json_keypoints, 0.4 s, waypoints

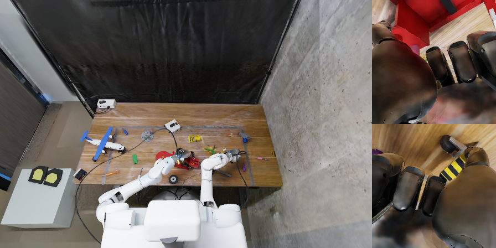R 506 -391 56, 37 1 -93, -1 100 1, 41, tips -30 -136 240, -29 -190 242, -7 -144 142, 13 -146 138, 32 -150 128. L 444 -92 59, -9 -33 -94, 97 -26 0, 72, tips -41 129 234, -43 215 235, -12 152 144, 5 158 133, 24 162 123. Camera -106 -29 1373, 55 -2 -83, -2 -100 2
{"right": {"points": [461.9, -392.3, 167.2, 506.6, -421.4, 55.5, 505.8, -360.3, 55.9], "thumb": [-29.9, -136.1, 240.1], "index": [-29.1, -189.5, 241.9], "middle": [-7.4, -144.1, 141.9], "ring": [12.5, -146.0, 137.6], "little": [32.2, -149.7, 128.0]}, "left": {"points": [454.6, -53.1, 171.5, 488.4, -104.3, 58.5, 399.5, -80.4, 58.6], "thumb": [-41.2, 129.3, 234.1], "index": [-43.4, 215.2, 234.6], "middle": [-12.2, 152.3, 144.0], "ring": [5.3, 158.4, 133.0], "little": [24.1, 162.5, 123.1]}}

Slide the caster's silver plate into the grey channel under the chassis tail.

{"right": {"points": [461.7, -392.4, 167.3, 506.1, -400.8, 55.7, 505.8, -380.8, 55.8], "index": [-29.0, -189.2, 241.9]}, "left": {"points": [452.9, -57.3, 160.1, 487.0, -108.9, 47.1, 397.2, -84.4, 47.2]}}
